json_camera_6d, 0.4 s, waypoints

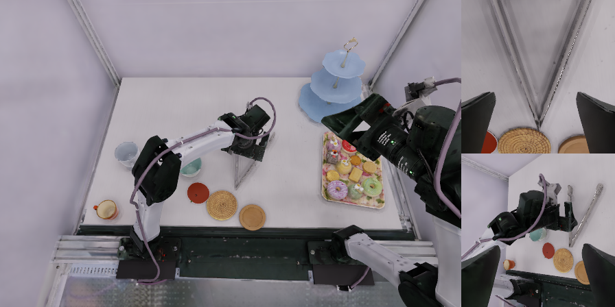R 240 -57 605, -33 -58 75, 75 33 58, 86. L 49 -4 982, 15 8 99, 95 26 -16, 86. Camera 941, -2 -50 -86
{"right": {"position": [0.240, -0.057, 0.605], "rotation": [0.577, -0.750, -0.323, 0.748, 0.327, 0.578], "gripper": 0.086}, "left": {"position": [0.049, -0.004, 0.982], "rotation": [0.272, -0.962, 0.033, 0.951, 0.263, -0.165], "gripper": 0.086}}

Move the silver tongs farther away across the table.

{"right": {"position": [0.240, -0.057, 0.605], "rotation": [0.577, -0.750, -0.323, 0.748, 0.327, 0.578], "gripper": 0.086}, "left": {"position": [0.051, 0.025, 1.039], "rotation": [0.264, -0.964, 0.025, 0.952, 0.256, -0.165], "gripper": 0.086}}
